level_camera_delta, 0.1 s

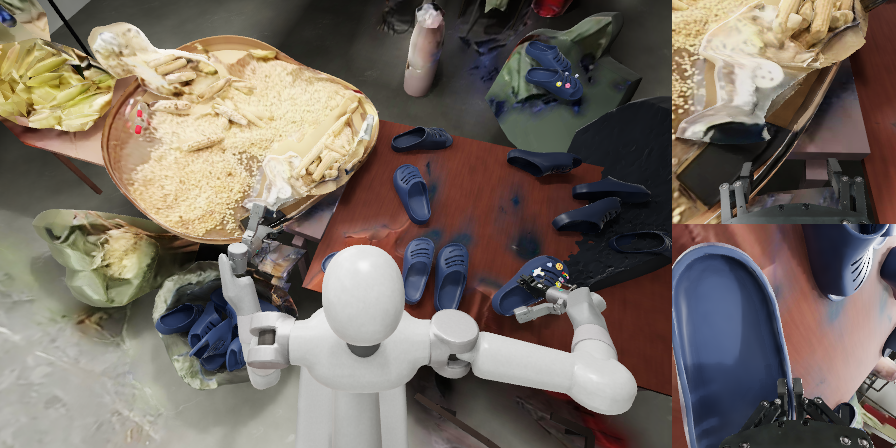R 639 1244 416, -25 79 56, -53 -60 60, 6. L -260 1187 624, 24 58 78, 95 0 -30, 70. Camera 1390, -1 88 47, 100 2 0

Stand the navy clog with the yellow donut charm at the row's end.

R501500490495476495494
